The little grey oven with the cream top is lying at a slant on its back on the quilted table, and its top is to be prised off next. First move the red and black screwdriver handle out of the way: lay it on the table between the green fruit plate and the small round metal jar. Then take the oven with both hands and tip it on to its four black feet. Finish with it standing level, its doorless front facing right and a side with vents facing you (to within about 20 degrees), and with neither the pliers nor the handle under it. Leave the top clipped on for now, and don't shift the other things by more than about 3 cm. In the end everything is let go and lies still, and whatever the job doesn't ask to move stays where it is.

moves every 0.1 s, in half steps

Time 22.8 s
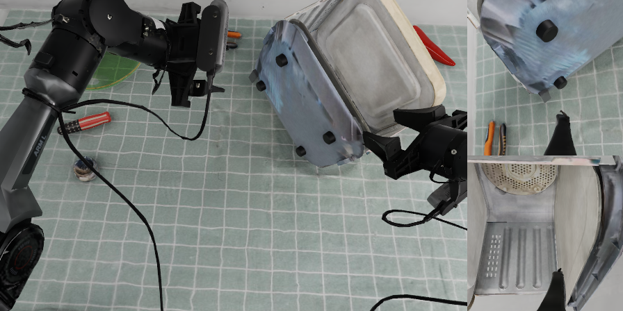C561 R557627333452556568419502441061 L498621356559573533489548413059

R496498498 L502484494
R496498498 L502486494
R496498498 L502488496
R498500498 L502492498
hold
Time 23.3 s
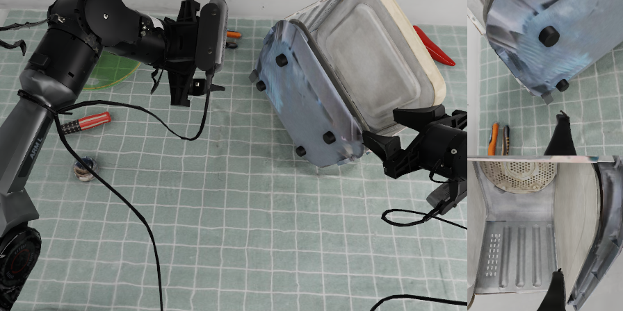C561 R557626333451555568419501441061 L498619355560572534489550414059

hold
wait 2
R494506504
R489510511
R480520525500500498495
R473530540502502496495
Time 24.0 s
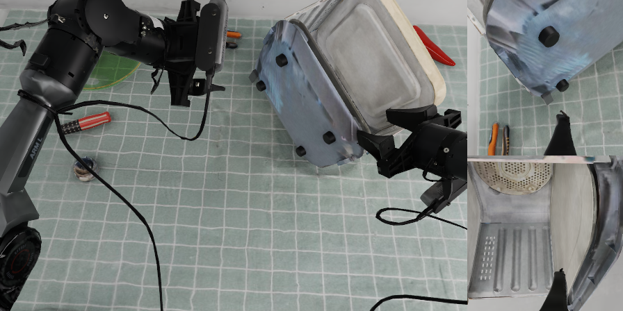C561 R554628334450556566420501440058 L498619355560572534489550414059

R473532548502502496491
R477528546502504498493
R481522539
R484514535504504500489
R488510531506502500489
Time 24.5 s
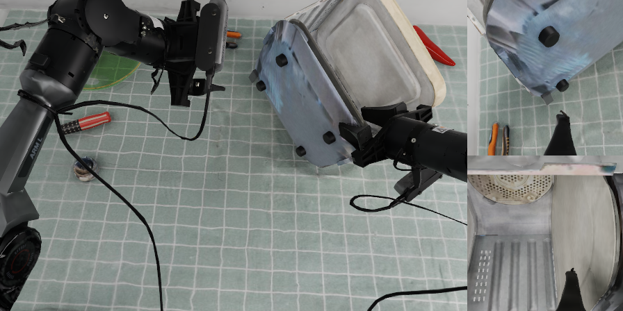C561 R549635341451557566420500441043 L498619355560572534489550414059

R492506525506502498494
R493504522
R493504520
R495500518
R495500516504500498493
